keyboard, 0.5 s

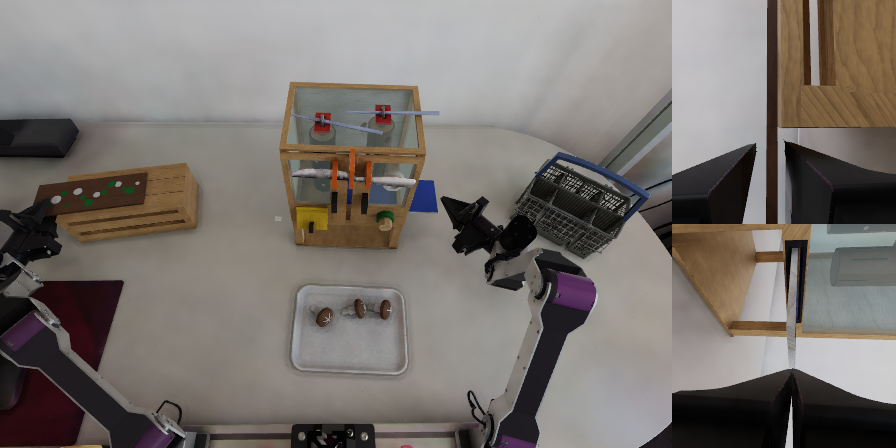R 276 726 515, -64 0 77, 0 -100 0, 0. L -698 739 503, 14 0 99, 0 100 0, 27. Camera 848, 1 85 52, 100 -1 0

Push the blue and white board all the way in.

R> a40 f1 w1 L> a5 f2 s34 z3
